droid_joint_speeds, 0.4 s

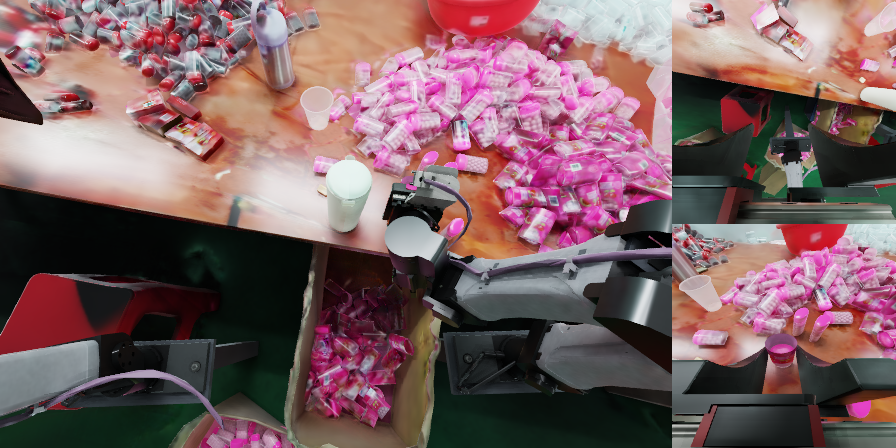R joints 55 99 20 59 64 18, 297 -151 66, 97 -18 -16, -18 -98 0, 43. L joints 10 85 110 -87 6 10, 276 356 310, 48 -2 -88, -2 -100 1, 87. Camera 52 1 558, 34 -2 -94, -3 -100 1

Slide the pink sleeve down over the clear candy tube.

[0.00, 0.15, -0.01, 0.17, 0.00, 0.00, 0.63, 0.00, 0.00, 0.00, 0.00, 0.00, 0.00, 0.00]
